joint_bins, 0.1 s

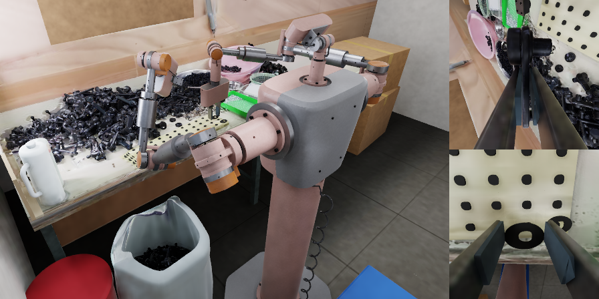R joints -1 99 13 -55 75 98 57, 511 -23 69, 11 -2 -99, 8 -100 3, 39. L joints -141 -90 115 -114 -44 102 95, 562 131 242, 45 -65 -61, -23 57 -79, 6. Camera -487 752 740, 63 -53 -56, -64 -77 0

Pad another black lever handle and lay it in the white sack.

132 127 133 129 131 129 123 118 128 128 128 128 128 128 128 0
